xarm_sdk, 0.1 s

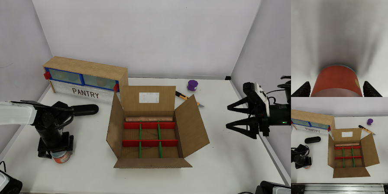R 188 -279 274, 31 85 -42, -94 35 2, 78. L 191 315 23, 1 0 -100, 27 -96 0, 75. Camera -183 -18 678, 74 0 -67, 2 -100 2
right.set_servo_cartesian([188.0, -278.8, 273.5, 177.8, 64.9, -112.2])
right.set_gripper_position(696)
left.set_servo_cartesian([190.6, 314.7, 23.0, -180.0, -0.6, 15.9])
left.set_gripper_position(675)

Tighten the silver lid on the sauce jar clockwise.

right.set_servo_cartesian([188.0, -278.7, 273.5, 178.0, 64.9, -112.0])
right.set_gripper_position(704)
left.set_servo_cartesian([188.6, 313.9, 21.7, -180.1, -0.2, 15.9])
left.set_gripper_position(684)
